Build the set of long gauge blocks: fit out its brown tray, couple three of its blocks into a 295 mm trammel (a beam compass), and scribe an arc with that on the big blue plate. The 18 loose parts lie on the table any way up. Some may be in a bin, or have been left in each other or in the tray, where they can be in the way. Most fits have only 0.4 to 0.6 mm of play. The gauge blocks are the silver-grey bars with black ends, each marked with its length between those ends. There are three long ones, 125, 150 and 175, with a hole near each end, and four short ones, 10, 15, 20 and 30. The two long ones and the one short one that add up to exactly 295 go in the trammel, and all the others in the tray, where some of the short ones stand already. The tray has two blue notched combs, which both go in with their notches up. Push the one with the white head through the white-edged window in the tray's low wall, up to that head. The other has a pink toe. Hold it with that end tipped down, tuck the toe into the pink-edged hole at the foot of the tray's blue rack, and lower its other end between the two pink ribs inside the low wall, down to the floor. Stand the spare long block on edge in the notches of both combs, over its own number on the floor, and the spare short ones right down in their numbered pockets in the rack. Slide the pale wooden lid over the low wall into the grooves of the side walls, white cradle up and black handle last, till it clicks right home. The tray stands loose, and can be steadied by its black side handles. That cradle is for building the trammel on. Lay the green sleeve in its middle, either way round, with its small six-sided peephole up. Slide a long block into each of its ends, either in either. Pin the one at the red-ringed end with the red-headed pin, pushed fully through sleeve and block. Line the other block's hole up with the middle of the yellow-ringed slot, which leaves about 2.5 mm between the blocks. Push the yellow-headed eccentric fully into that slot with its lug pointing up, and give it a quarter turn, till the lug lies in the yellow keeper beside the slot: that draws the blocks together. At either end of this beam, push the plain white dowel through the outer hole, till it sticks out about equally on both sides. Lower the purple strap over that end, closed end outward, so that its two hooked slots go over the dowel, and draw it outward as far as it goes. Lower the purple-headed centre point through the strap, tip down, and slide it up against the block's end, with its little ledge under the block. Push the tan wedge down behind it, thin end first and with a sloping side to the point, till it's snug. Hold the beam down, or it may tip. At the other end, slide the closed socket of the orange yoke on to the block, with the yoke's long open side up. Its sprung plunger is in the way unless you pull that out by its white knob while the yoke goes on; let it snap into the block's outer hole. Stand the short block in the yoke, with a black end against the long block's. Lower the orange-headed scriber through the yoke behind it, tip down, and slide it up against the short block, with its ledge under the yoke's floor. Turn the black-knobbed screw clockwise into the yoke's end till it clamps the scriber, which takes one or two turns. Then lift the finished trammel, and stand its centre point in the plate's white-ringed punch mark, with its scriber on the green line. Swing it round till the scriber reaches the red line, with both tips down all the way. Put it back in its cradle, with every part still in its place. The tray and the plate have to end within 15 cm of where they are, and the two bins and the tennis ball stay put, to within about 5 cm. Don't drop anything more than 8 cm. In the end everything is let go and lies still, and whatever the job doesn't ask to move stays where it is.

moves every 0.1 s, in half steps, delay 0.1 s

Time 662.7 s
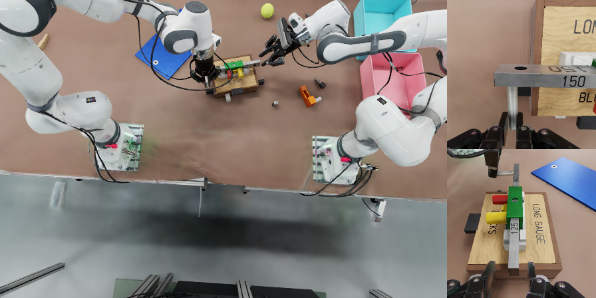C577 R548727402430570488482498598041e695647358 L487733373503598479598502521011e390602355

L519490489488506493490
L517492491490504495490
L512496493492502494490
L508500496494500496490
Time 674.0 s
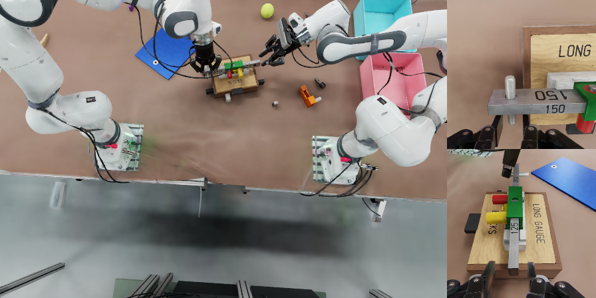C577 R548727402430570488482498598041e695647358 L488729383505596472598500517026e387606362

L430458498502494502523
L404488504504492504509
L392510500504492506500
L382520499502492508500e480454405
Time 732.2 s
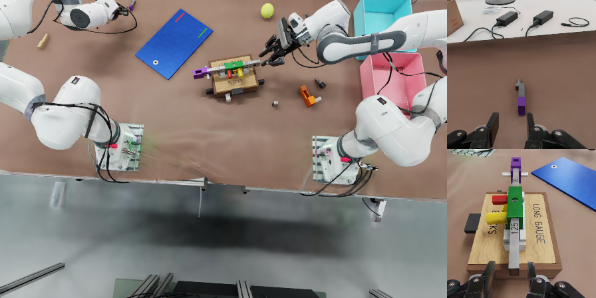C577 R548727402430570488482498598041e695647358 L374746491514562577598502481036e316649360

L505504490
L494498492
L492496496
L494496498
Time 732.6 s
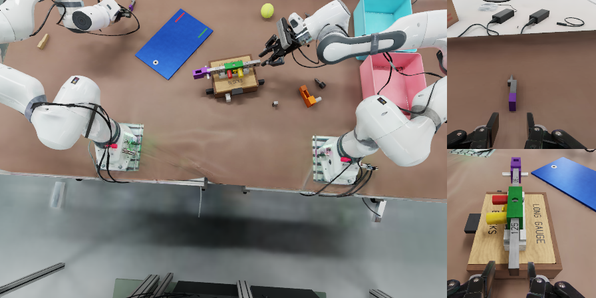C577 R548727402430570488482498598041e695647358 L376747489515562577598499482036e315651359

hold
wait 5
L503512520
L504522534500502504500
L504526540
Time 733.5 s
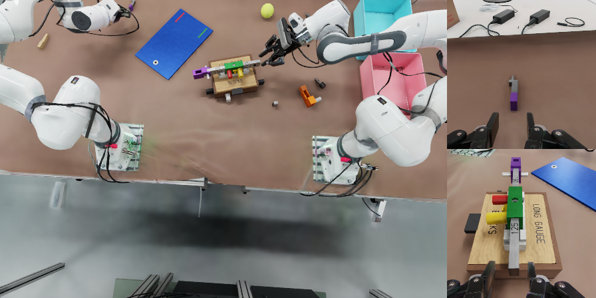C577 R548727402430570488482498598041e695647358 L376747489515562577598500481036e315651359

L505532546
L505532548
L505532544e508554530
L504532540e501558524
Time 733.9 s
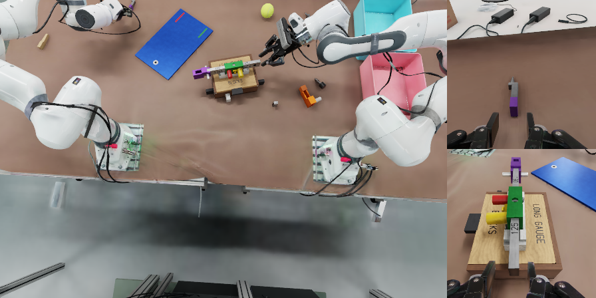C577 R548727402430570488482498598041e695647358 L377749494513562577598503481036e317652363

L504532530500500492500
L504534528498500492500
L504534526498500492500
L506534528498500492500
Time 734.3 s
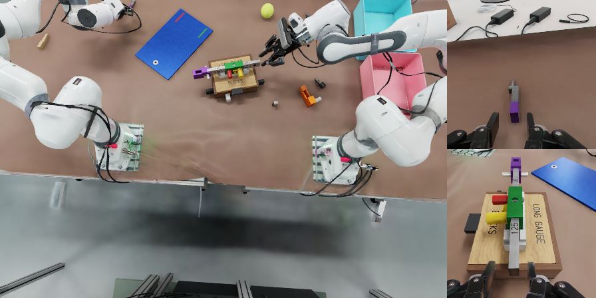C577 R548727402430570488482498598041e695647358 L377750496513562578598504480036e318655365

L508534530498500492500
L510532527498500492500
L509528521498500492500
L507526516498500492500
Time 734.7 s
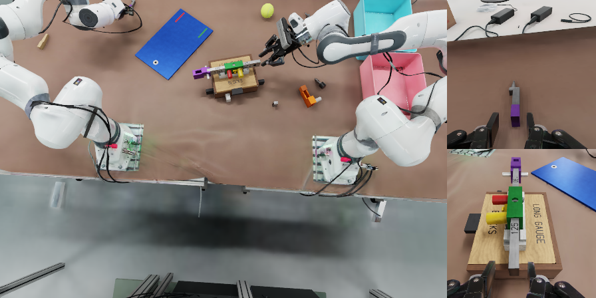C577 R548727402430570488482498598041e695647358 L377752499513561578598504480036e318657366

L505524512498500492500
L503522512498500492500
L503522512498500492500
L505520510498502494500
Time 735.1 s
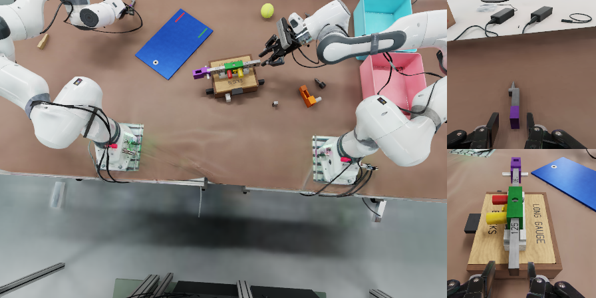C577 R548727402430570488482498598041e695647358 L377752499513561578598503481036e318659367

L506518506496502494500
L506510504
L504502502
L502494500e498500498
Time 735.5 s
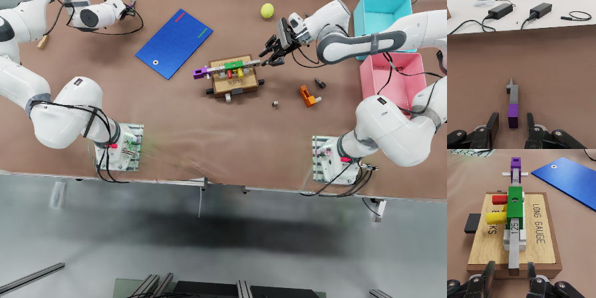C577 R548727402430570488482498598041e695647358 L378756500516562577598500480036e318662368

L500492498e498496496
L498492498
L498492496
L498494496
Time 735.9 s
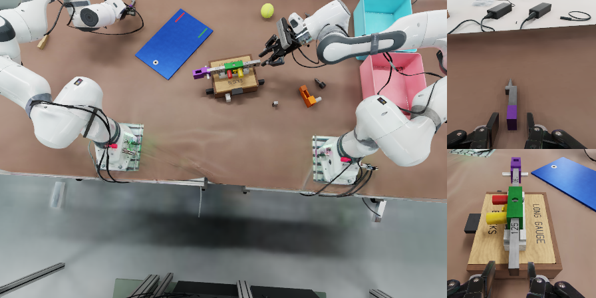C577 R548727402430570488482498598041e695647358 L378756501516562577598500480036e318663368

L496494496
L496496494
L496498494
L496498494
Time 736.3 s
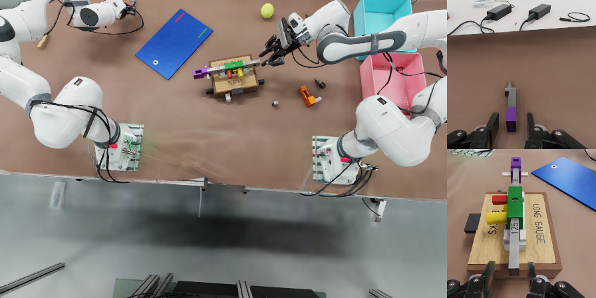C577 R548727402430570488482498598041e695647358 L379755501516562577598500479036e318663368

L498500494
L500500494
L500500494
L502500494
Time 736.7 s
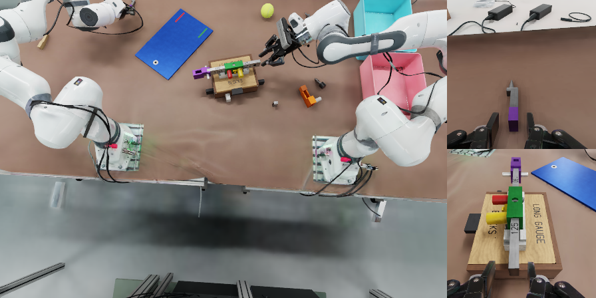C577 R548727402430570488482498598041e695647358 L378755501516562577598500480036e318663368

hold
hold
hold
hold
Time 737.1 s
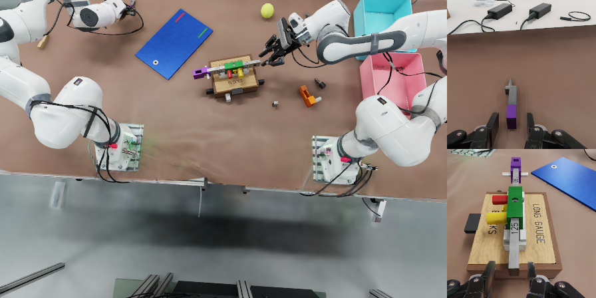C577 R548727402430570488482498598041e695647358 L378755500516562577598500480036e318663368

hold
L498498502502500500464
L498500500500500500464
L500500500500500500466
L500500500500500500483
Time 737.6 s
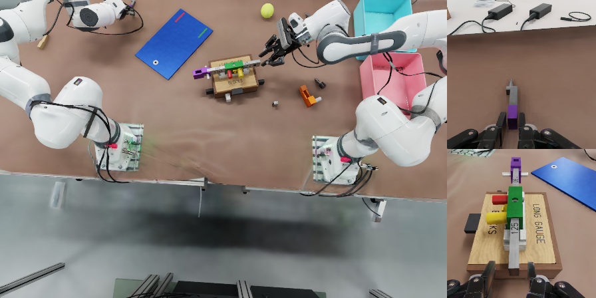C577 R548727402430570488482498598041e695647358 L378755500516562577598500480014e318662368

L500500500500500500488
L500500500500500500488
L500500500500500500488
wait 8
L500480500
L500460500
L502424500
L504392498502502502490
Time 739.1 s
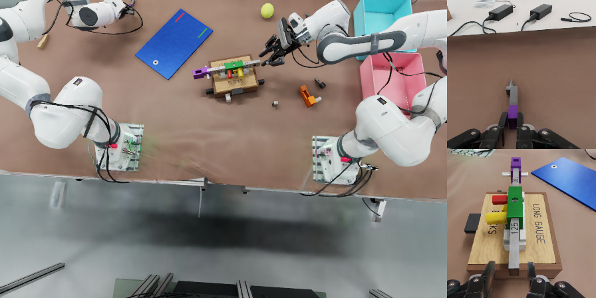C577 R548727402430570488482498598041e695647358 L378753500515562577598500480012e318660367

L513362485502506508490
L518344473501510516490
L524338461501514520490
L523334455499516524490
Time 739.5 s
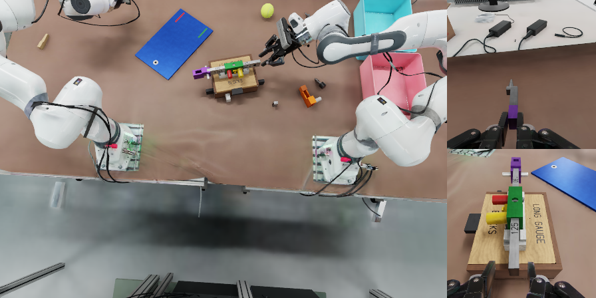C577 R548727402430570488482498598041e695647358 L380735500516562577598502478012e321646365

L523336453502516526490
L521336453502516528490e600330430
L523346451502516530490
L525354450502518530490
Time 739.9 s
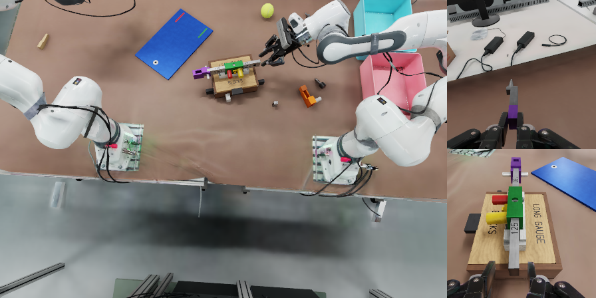C577 R548727402430570488482498598041e695647358 L386712494515564575595513470012e333622358

L527370448502520532490
L531378446504522532490
L535394444506526536490
L541406441506528536490
